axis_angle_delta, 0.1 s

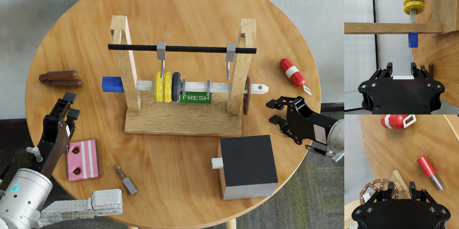R 572 -164 45, 58 60 -55, -51 -25 -82, 27. L 528 198 140, 95 -25 -17, -16 4 -99, 36. Camera 150 3 877, 45 3 -89, 2 -100 -2

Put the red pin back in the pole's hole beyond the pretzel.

right position: 0.0 -1.2 0.8; rotation: -0.98 -0.05 0.17 17.8; gripper: 2.7
left position: 0.0 0.0 0.0; rotation: 0.81 -0.56 0.18 0.1; gripper: 3.7
